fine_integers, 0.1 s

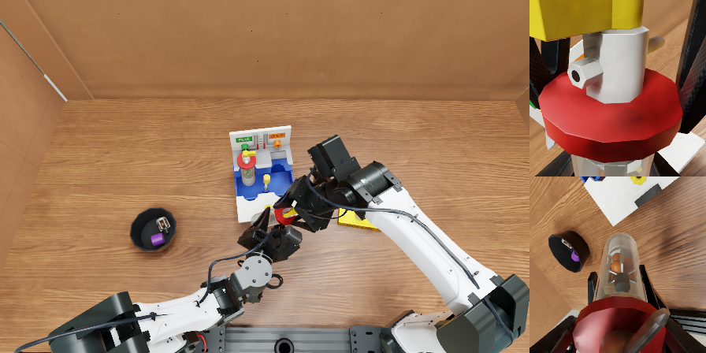R 254 6 228, 4 60 -80, -51 -68 -54, 52. L 258 36 185, 95 -29 -15, -32 -77 -55, 38. Camera -18 47 923, 46 1 -89, 1 -100 -1
25364,595,22823,-24094,6744,1697,5172,25787,3557,18537,-20264,9650,-19076,3790

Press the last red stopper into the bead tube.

25367,782,22322,-24185,6798,1764,3988,25782,3356,18741,-20271,9780,-19242,2778
